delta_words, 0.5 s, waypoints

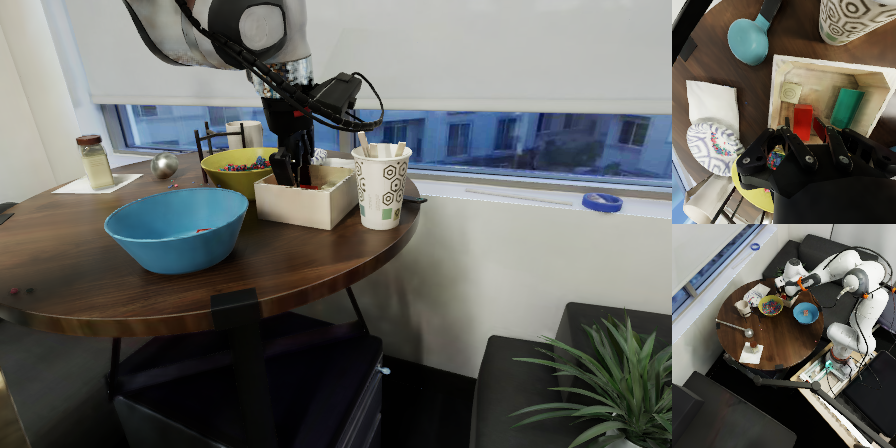R -69 220 633, 5 98 19, -27 20 -94, 48. Camera 253, -1 42 91, 100 3 0

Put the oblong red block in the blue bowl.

R right 2 down 9 away 3 tipaway 0 close 44
